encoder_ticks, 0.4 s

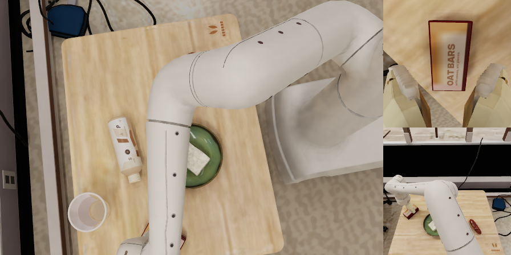R joints 30 59 50 57 -42 82 -69, 601 295 79, 0 0 -100, -62 -79 -1, 104. Camera 503 197 1048, -4 -21 -98, -98 18 0
2387,2714,2617,2698,1574,2986,1261,104

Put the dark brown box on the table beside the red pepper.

2395,2715,2604,2696,1583,2979,1259,104
